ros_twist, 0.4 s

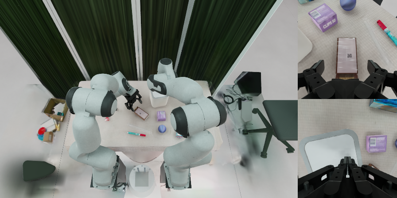R 496 -140 202, 0 0 -100, -100 -1 0, 1. L 422 43 92, -35 -45 -82, -79 62 0, 85. Camera -187 -31 1250, 51 -1 -86, 0 -100 2

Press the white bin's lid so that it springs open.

right_twist: {linear: {x: -0.001, y: 0.000, z: -0.025}, angular: {x: 0.00, y: 0.00, z: 0.00}}
right_gripper: {position: 0.000}
left_twist: {linear: {x: 0.000, y: 0.000, z: 0.000}, angular: {x: 0.00, y: 0.00, z: 0.00}}
left_gripper: {position: 0.085}
